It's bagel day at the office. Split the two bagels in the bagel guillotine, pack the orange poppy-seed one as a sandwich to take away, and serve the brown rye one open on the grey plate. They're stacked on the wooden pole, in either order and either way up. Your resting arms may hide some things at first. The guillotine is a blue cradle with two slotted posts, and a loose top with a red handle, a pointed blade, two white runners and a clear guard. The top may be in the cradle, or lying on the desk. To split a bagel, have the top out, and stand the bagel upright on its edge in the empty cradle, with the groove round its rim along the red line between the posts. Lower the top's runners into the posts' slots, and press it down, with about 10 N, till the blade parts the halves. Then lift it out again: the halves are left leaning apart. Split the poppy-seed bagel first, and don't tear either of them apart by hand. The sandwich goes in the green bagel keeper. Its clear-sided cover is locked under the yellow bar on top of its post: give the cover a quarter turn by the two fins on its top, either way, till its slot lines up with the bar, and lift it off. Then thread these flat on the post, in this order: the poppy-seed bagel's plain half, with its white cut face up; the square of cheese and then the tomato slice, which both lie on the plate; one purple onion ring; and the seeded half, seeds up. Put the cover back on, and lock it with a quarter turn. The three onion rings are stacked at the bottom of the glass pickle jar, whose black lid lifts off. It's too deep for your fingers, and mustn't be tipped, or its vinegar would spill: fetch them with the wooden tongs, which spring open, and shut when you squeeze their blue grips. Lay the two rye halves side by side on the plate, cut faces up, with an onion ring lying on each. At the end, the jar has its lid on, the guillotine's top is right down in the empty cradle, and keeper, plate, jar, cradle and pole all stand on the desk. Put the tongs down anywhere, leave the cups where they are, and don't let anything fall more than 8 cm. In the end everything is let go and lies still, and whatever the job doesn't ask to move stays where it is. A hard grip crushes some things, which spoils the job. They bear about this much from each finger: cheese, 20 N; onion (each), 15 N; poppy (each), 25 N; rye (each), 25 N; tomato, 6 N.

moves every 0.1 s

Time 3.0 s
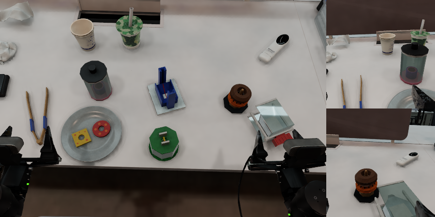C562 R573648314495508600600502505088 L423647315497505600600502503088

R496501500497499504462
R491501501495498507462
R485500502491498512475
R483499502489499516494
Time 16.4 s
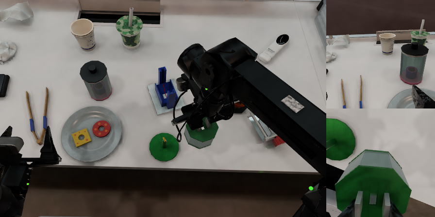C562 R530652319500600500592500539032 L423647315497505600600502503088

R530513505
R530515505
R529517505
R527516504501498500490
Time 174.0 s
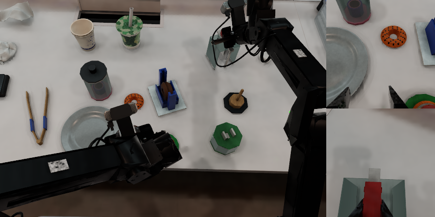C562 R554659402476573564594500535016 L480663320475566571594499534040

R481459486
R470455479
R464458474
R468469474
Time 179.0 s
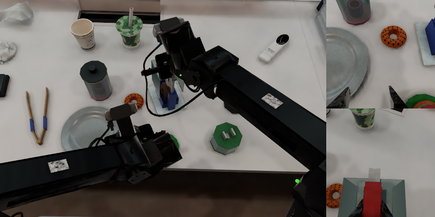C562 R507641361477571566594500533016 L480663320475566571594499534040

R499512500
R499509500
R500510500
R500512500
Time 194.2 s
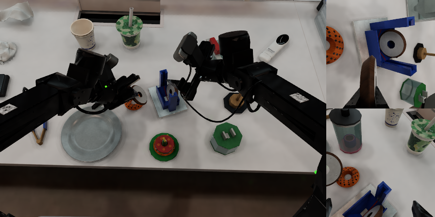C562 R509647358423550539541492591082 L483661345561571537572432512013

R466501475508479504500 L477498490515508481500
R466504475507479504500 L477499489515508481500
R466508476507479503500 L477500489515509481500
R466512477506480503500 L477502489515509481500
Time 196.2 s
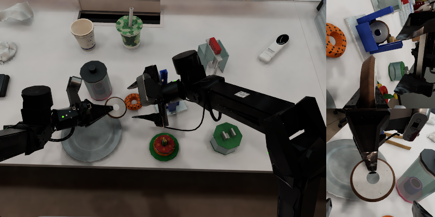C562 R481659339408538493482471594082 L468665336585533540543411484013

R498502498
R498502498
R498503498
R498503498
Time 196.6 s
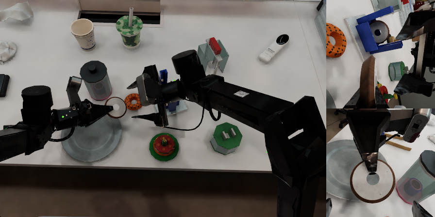C562 R481659339407537492481471594082 L468665336585533540543411484013

R499502498
hold
hold
hold
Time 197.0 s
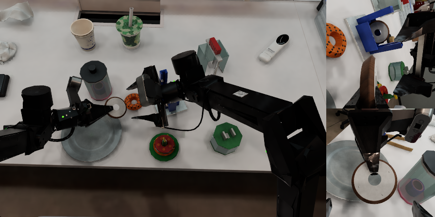C562 R480660338407537491480472594082 L468665336585533540543411484013

hold
R495502500
R490503500500500499500
R485505500501500498500
R485505501
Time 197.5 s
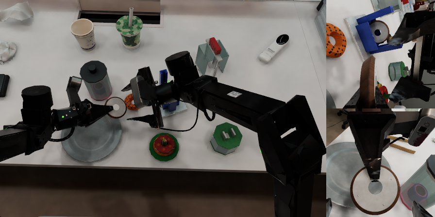C562 R476661338408538490478472593082 L468665336585533540543411484013

R487506502501501498500
R492503503
R494502503
R494503502
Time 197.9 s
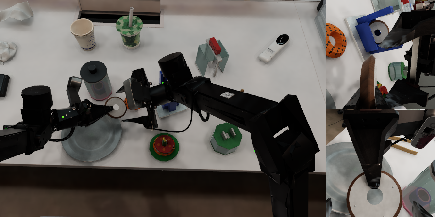C562 R473662337408539490478472593082 L468665336585533540543411484013

R493504502
R493503502
R493502503
R493502503
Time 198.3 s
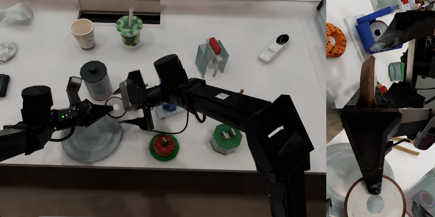C562 R470663337408539490477472593082 L468665336585533540543411484013

R495502503
R498501503
R500500503
R500499503
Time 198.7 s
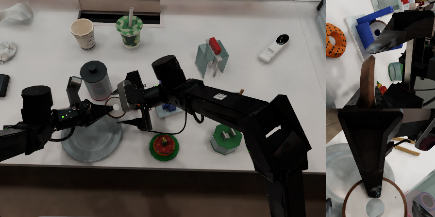C562 R469664337409539490477472593082 L468665336585533540543411484013

R500499503
R500499502
hold
hold
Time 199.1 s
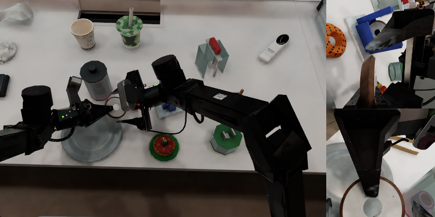C562 R469664337408539491478471593082 L468665336585533540543411484013

R500500501500500500478
R500500500500500500478
R500500500500500500487
hold
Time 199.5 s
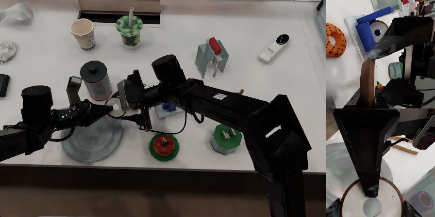C562 R469664338408539491479471593063 L468665336585533540543411484013

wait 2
R500500500500500500506
hold
L500500500500500500521
L500500500500500500521
L494498498500500500514
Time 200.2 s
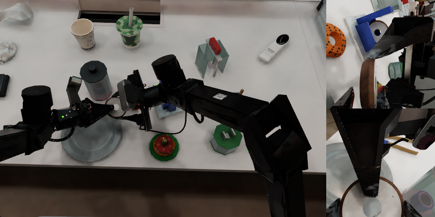C562 R469664338408539491479471593063 L468665336585533540542411484032

L487496495
R506498500 L478490490
R512495501 L473486486
R513493500498503499500 L472481486
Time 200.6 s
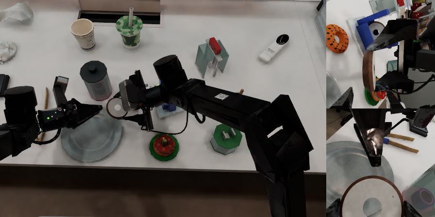C562 R471664338409540492479472594063 L460660333585533541542411483034

R513491500497507500500 L472479487
R509493499497509500500 L477481488
R501495500497511500500 L476483488
R494497500497513500500 L473481489
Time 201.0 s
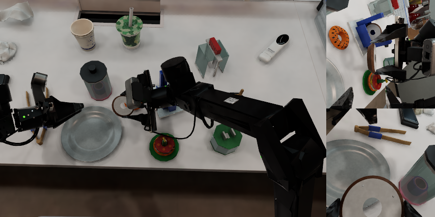C562 R474663338409541501491476597063 L449652331585533541543411483034

R491498499497513500500 L474481489
R491498500496514500500 L475482488
R492498502496515500500 L473482487497501500500
R492498502497514500500 L475482488
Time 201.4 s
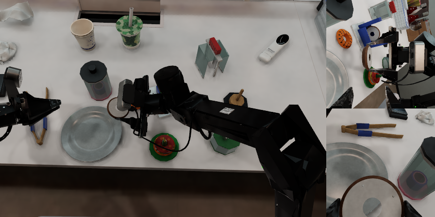C562 R471664337411543514507481598063 L438644328584534542544412483034

R491499501496516500500 L488489489
R490500501495519499500 L498496492499502498500
R489500501495521499500 L501499496
R489500501495521500500 L501499498
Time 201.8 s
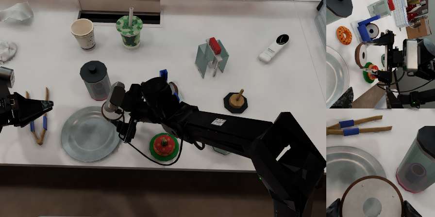C562 R467665336417547531528487595063 L436643327585535540544412483034

R490501502494521500500 L501498498
R491501503494521500500 L501498498
R491502503494522500500 L501498499
R491505502494522499500
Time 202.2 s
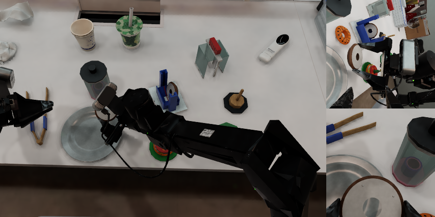C562 R463665336426550545548492587063 L436642326585534540543411483034

R491508501493522498500
R492508501493522498500
R493508502494522498500
R494509502494522498500
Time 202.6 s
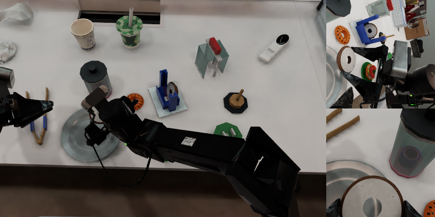C562 R459668335441555558568497573063 L436642326585534540543411483034

R494509501494522498500
R495509500493522498500
R496510500493523498500
R497511500494523498500
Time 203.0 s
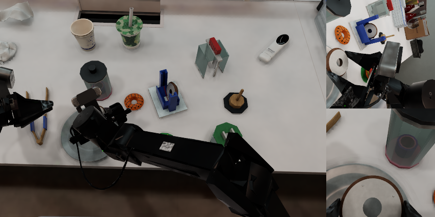C562 R455670335458561567585500553063 L436642326585534540543411484034

R501509501496515498500
R503508500497513498500
R501506502497514498500
R501506502497515497500
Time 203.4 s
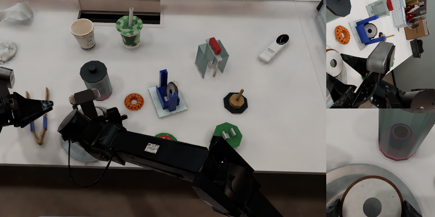C562 R453673335471566570593502537063 L436642326585533540543411484034

R502509499497514497500
R504509499497514497500
R505509500497514497500
R505506501498511497500
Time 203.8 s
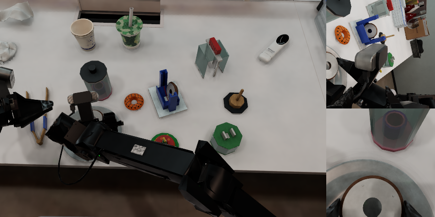C562 R452677335484570569598502521063 L436642326585533540543411484034

R506503501500506497500
R505500501501503498500
R504498502
R504498502
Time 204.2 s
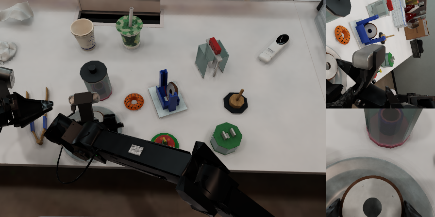C562 R453678334487571569598501518063 L436642326585533540543411484034

R504498502
R503498501
hold
hold
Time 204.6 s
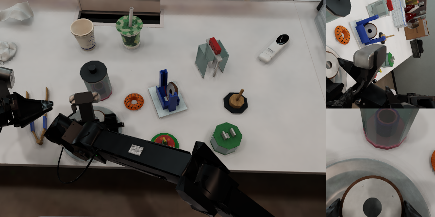C562 R454677335488570570599500517063 L436642326585533540543411484034

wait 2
R499505500
R499509500499499500500
R499512501
R499510501
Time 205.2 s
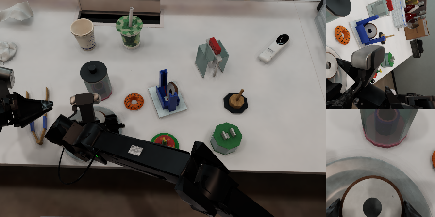C562 R454678335488570570599500517063 L436642326585533540543411484034

R498510501
R498511500
R498513500
R499513500
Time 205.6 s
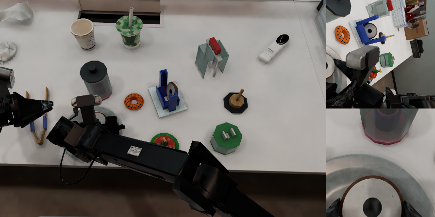C562 R454681335489570570599500517063 L436642326585533540543411484034

R498510500
R498507500
R498505500
R499504500
R499504500
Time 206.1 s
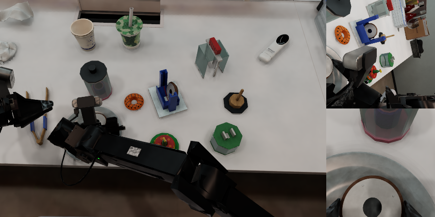C562 R454683335488570570599500517063 L436642326585533540543411484034

R499504500
R499503501
R499503500
hold
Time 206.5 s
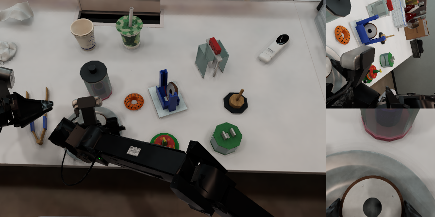C562 R454684335488571570599500517063 L436642326585533540543411484034

hold
hold
hold
R500499500500500500514
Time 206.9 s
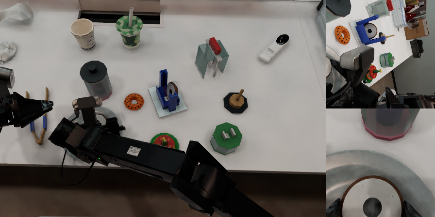C562 R454684335488571570599500517063 L436642326585533540543411484034

R500499500500500500511
R501494494500500500507
R502489489
R508478486497499500500
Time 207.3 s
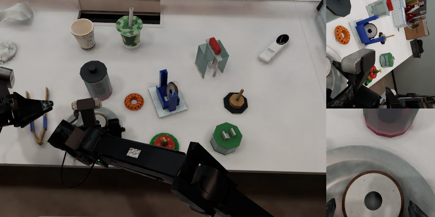C562 R454682332488572569598499518074 L436642326585533540543411484034

R513468488495498501500
R520470504493498502500
R525478517492497502500
R529485524491497501500
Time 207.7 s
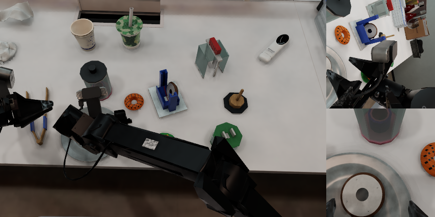C562 R460672335484577562598504521074 L436642326585533540543411484034

R529486523491496501500
R527485521490495502500
R526487519490495502500
R528488518490495502500
